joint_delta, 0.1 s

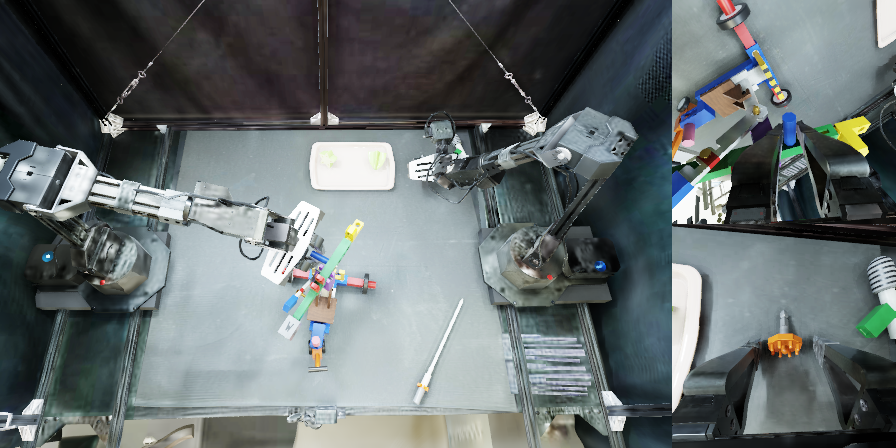R joints -43 8 55 -101 25 136, 292 -275 13, 64 7 -76, 11 -99 0, 46. L joints -9 5 8 13 58 -161, -32 13 191, 14 -36 -92, 82 -49 31, 12. Camera -319 -5 974, 41 -2 -91, -2 -100 2

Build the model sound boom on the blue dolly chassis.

R498504494495499506501 L500500500500500500488
